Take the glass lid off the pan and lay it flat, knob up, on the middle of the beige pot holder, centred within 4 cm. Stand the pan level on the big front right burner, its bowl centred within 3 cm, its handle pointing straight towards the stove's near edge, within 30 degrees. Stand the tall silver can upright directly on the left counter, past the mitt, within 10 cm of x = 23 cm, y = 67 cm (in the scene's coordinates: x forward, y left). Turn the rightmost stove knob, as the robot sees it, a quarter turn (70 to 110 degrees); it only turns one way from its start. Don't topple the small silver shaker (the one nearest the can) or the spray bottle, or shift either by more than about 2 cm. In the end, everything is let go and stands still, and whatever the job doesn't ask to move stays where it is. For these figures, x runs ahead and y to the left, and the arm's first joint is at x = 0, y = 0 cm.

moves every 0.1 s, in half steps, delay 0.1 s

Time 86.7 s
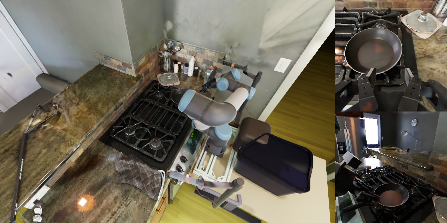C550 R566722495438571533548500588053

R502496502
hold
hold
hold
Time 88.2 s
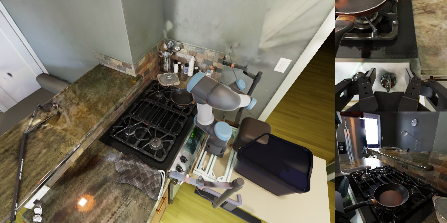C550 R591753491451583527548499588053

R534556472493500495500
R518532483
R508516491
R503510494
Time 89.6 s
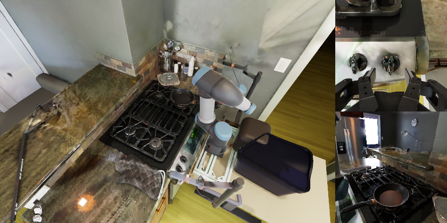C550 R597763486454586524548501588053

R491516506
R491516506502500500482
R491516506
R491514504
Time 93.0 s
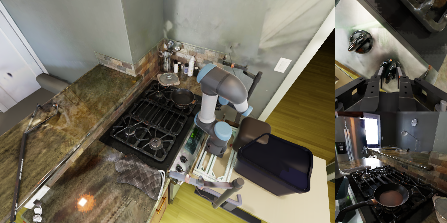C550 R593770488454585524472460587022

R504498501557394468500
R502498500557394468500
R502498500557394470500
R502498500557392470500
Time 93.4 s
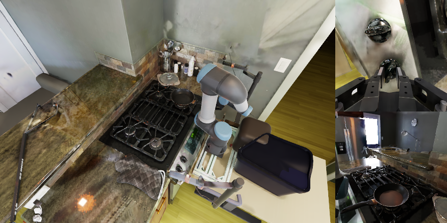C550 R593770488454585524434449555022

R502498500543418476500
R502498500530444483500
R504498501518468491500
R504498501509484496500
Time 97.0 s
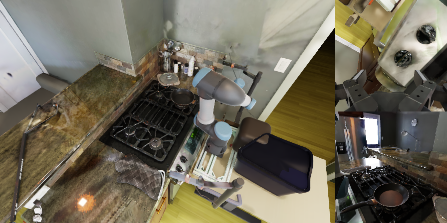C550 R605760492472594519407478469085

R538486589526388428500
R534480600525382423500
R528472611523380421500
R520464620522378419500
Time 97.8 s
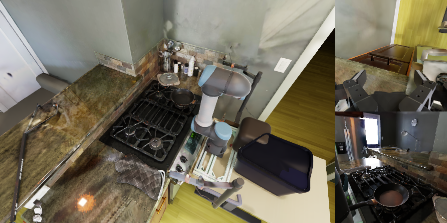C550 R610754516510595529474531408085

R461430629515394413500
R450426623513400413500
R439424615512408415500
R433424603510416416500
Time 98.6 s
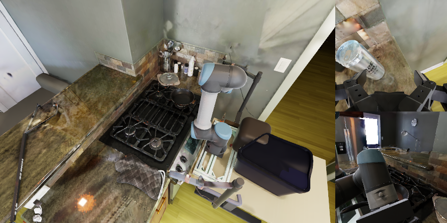C550 R597736544538571559570521431085

R434446546506458446500
R444456536507466454500
R454464526505474464500
R466474518503482474500
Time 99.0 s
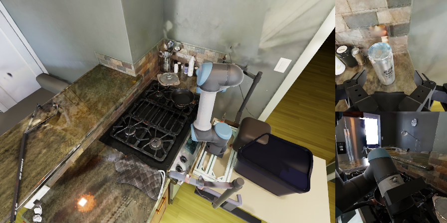C550 R589730549541561568583505445085

R480484510501488484500
R489492506502494492500
R495496503
hold
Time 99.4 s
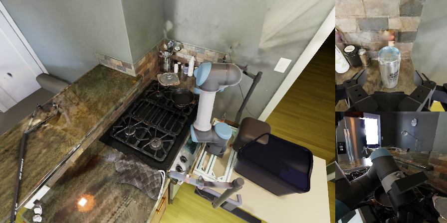C550 R587728551542558570586501449085

hold
hold
R504508509
R509514518
R514522525
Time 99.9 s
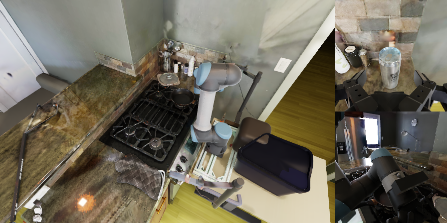C550 R587728551542557571586500449085

R517526530
R520528532
R520530532
R520528532
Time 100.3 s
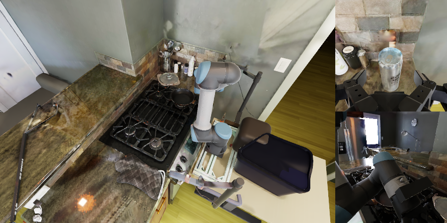C550 R589731554542557571586500449085

R517524528
R516522525
R514520523
R514518521
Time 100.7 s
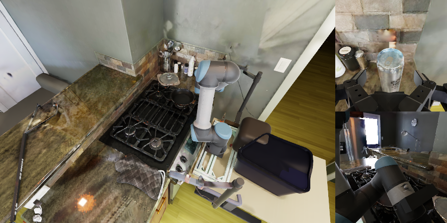C550 R591734558542557571586500449085

R512518521
R513516519
R511516516
R511514516
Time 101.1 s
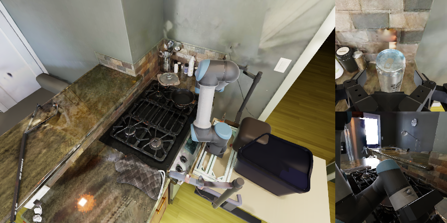C550 R592736560542557571586500449085

R510514514
R510512514
R510512512
R508510510
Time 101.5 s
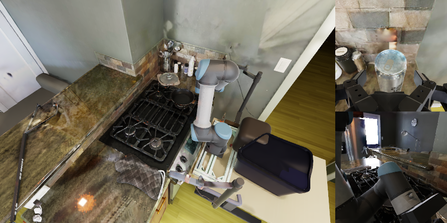C550 R593738562542557571586500449085

R508508510
R507508507
R507508507
R507506507
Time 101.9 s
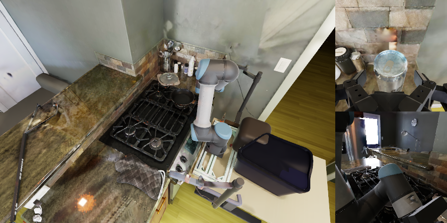C550 R593739563542557571586500449085

R505506507
R505506507
R505506507
R505506505
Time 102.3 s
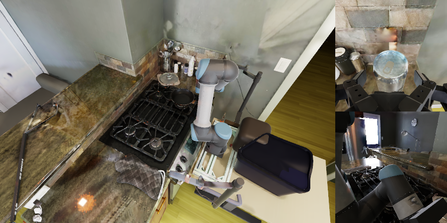C550 R594739564542557571586500449085

R505506505
R507506505
R507506505
R507506505
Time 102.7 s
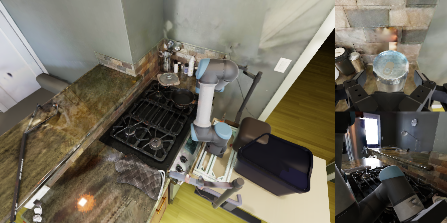C550 R594740565542557571586500449085

R505506505
R503504505500500500460
R504504503500500500460
R504502503500500500460
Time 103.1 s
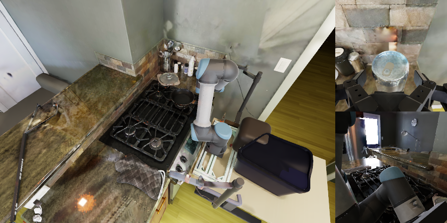C550 R595740565542557571586500449085

hold
R502500500500500500460
R502500500500500500460
R502500500498500500460
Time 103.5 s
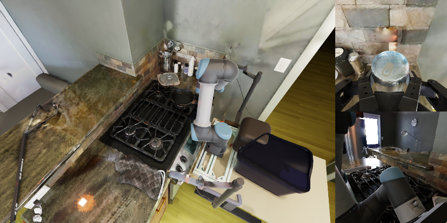C550 R595741566542557571586500449053

R500500500498500500460
R500502500498500500460
hold
hold
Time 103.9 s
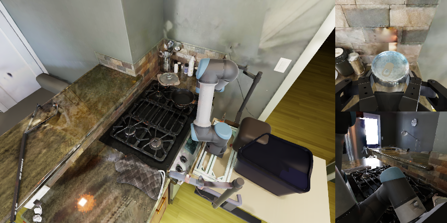C550 R595741566542557571586500449053

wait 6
R478468486500490500490
R458436476500478500490
R438406464500468500490
R423382457500460500490
R415372453500456500490
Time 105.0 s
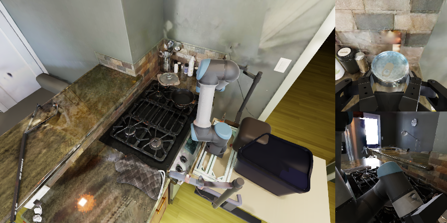C550 R591735564537558573589500455053

R410366450502454500490
R408364448502454500490
R408362448502454500490
R429394458502466500490
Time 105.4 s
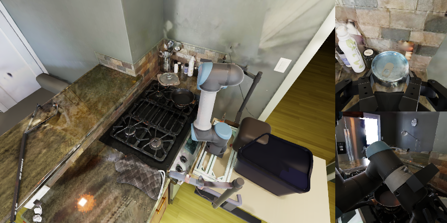C550 R581720559522558578596500473053

R449426470502476500490
R469456480502486500490
R482476488500492500490
R489486492
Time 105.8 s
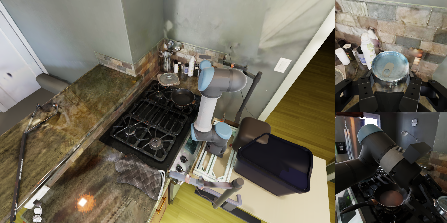C550 R574710555513558581599500484053

R495490495
R496492497
R498496498
hold
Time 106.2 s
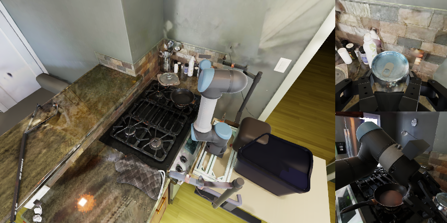C550 R574709554512558581599500485053

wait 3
R492502500
R461504501500492500490
R415506498498480500490
R357510491498466500490
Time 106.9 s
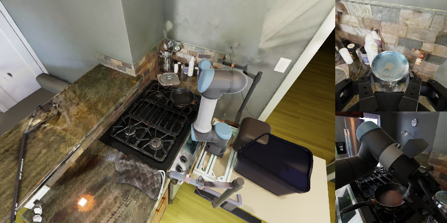C550 R572709554511558581599500486053

R294514479496450499490
R233516459494434497490
R277514463496444497490
R237516437494434497490
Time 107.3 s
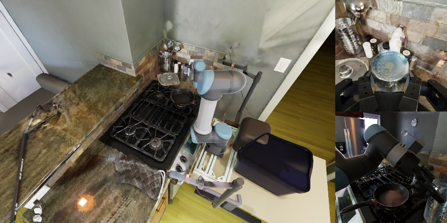C550 R546710551494559581600499508053

R197518403494424497490
R251514416496438497490
R205516372496424497490
R279512397496442497490
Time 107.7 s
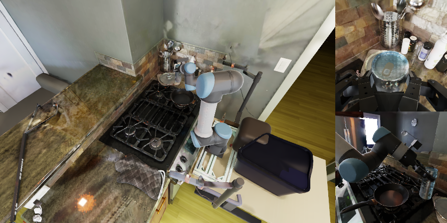C550 R518712543475560576595499532053

R230516345496426497490
R296512375496444497490
R241516312496426497490
R303512348498442498490
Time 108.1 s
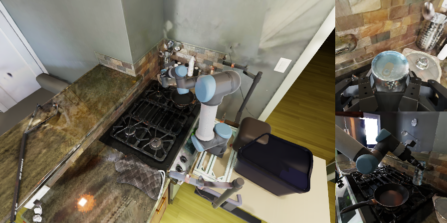C550 R486713525454561564581498559053

R254516276498422498490
R312512322498440500490
R273514241498420500490
R328512294498438500490
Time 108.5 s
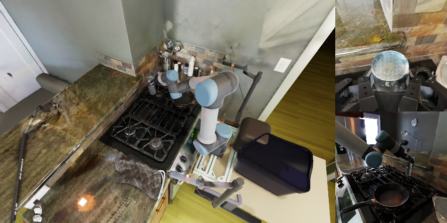C550 R462714504440562551563498577053

R299514209498418500490
R349512269498436498490
R391508324498452498490
R377510250498436500490
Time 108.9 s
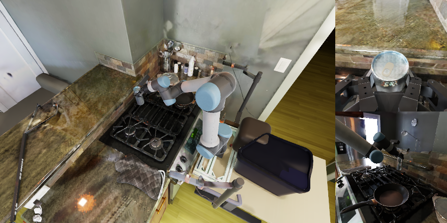C550 R438716472427562528535498594053

R407508305498450500490
R385510197498426500490
R412508255498442500490
R410510163500422500490
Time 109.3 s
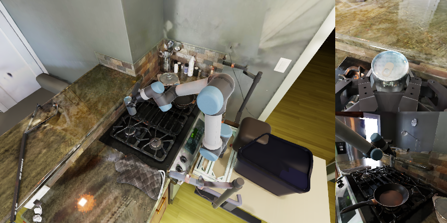C550 R426717443423563509511499599053

R437508235500440500490
R457508300500454500490
R468508233498440502490
R479506292498454502490
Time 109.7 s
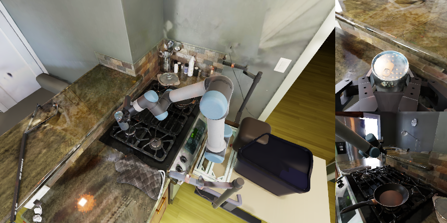C550 R419717415422562492489499599053

R491508195498432502490
R498506255498446502490
R520506182498430502490
R522506256498446502490
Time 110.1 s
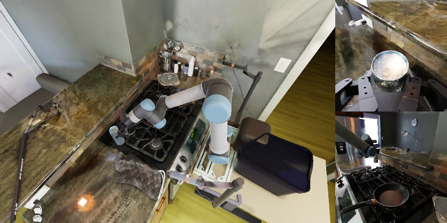C550 R417718385426562474466499594053

R548506198498432502490
R542506272498448502490
R569504226498438502490
R558504293498454502490
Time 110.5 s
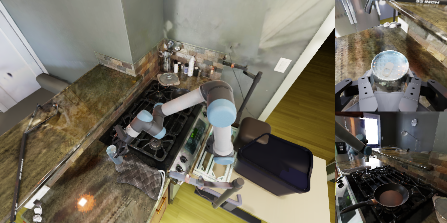C550 R422718348435561454441500581053

R583504257498444502490
R605504241495440503490
R587504291496450501490
R601502289496450501490
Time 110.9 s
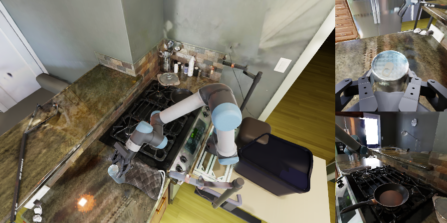C550 R433719319447559439424500566053

R602502310496454501490
R598502329496458501490
R580502367498466502490
R554502409498476502490
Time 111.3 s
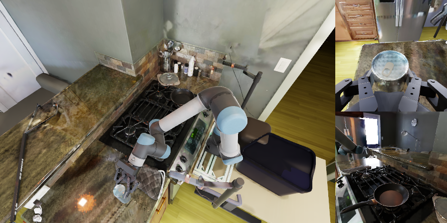C550 R443719300457558431415500552053

R533502447500486500490
R515502472500492500490
R505502487
R502502492
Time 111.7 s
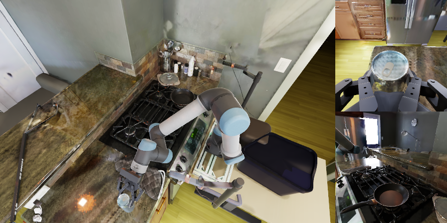C550 R448719292462557427411500546053

R499502496
R498502498
hold
hold
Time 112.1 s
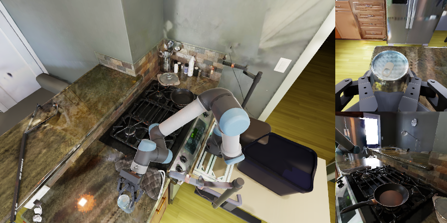C550 R448719291463558427411500545053

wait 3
R503510496
R508522491
R511530486
R514538482
R514538482
R514540482
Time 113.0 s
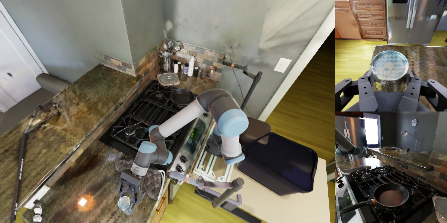C550 R449721290463557427411500545053

R516542483
R516544481
R516544481
R516540483
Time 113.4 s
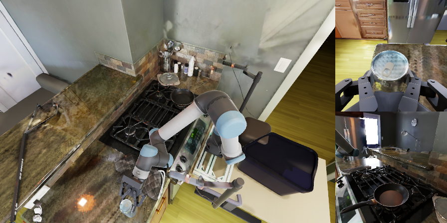C550 R451727287463557427411500545053

R512540488
R509538494
R507536497
R504534499
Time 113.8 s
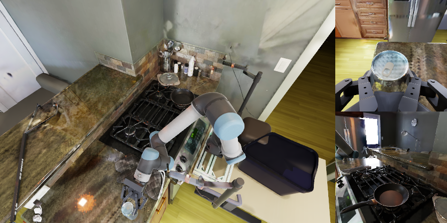C550 R452731285463557427411500545053

R504532501
R504530501
R504528501
R504526501
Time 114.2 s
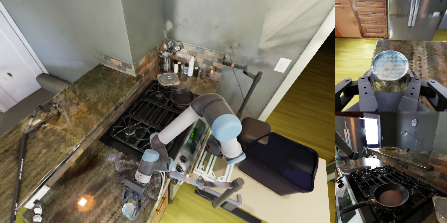C550 R452734285463557427411500545053

R502524500
R502522500
R502520500
R502518500
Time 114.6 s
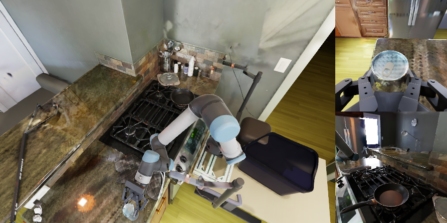C550 R452736285463557427411500545053

R504516501
R504516501
R504514501
R504514503
